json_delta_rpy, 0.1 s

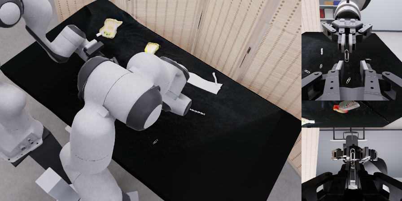R 439 -15 189, 0 99 -17, -100 0 0, 7. L 430 42 167, -4 -98 -20, -100 3 3, 28. Camera -70 -540 1130, 43 33 -84, 60 -80 0

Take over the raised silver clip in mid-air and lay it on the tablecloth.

{"right": {"grip": 0.00}, "left": {"rotation": {"roll": 0.2, "pitch": -0.2, "yaw": 0.1}, "grip": 0.32}}
